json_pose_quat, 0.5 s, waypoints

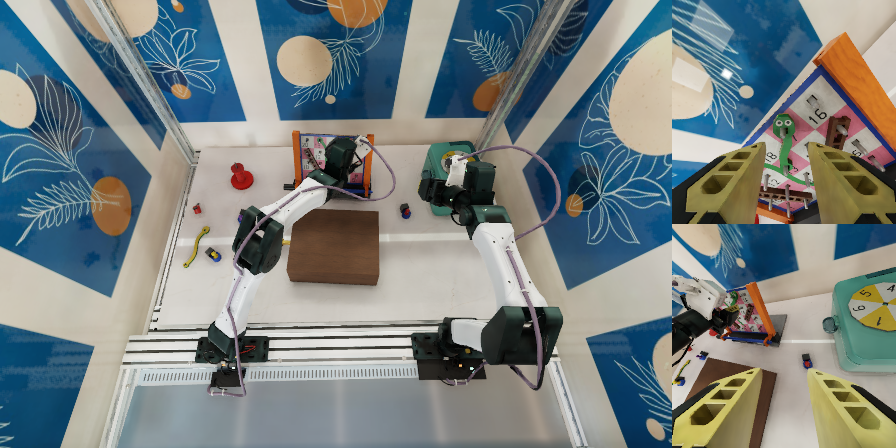R 380 -258 256, 77 31 -55, 14 -93 -34, 43. L 573 -24 206, 93 -12 -35, -34 -65 -68, 41. Camera -146 7 973, 50 0 -87, -2 -100 -1
{"right": {"position": [0.380, -0.258, 0.256], "rotation": [0.185, -0.882, 0.014, -0.434], "gripper": 0.043}, "left": {"position": [0.573, -0.024, 0.206], "rotation": [0.190, -0.733, 0.373, -0.537], "gripper": 0.041}}

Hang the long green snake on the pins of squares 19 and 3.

{"right": {"gripper": 0.044}, "left": {"position": [0.568, -0.028, 0.227], "rotation": [0.188, -0.727, 0.359, -0.553], "gripper": 0.042}}
